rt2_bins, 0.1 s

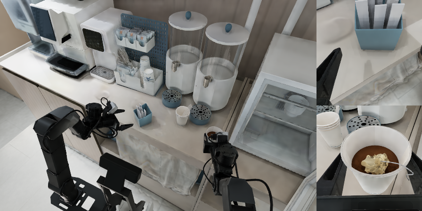R 429 -187 139, 91 37 -20, 38 -93 0, 71. L 392 245 81, 78 -53 -34, -56 -83 1, 100. Camera -127 -186 880, 61 29 -73, 43 -90 -1

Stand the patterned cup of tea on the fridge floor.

0 126 104 130 129 129 114 84 128 128 128 128 128 128 1
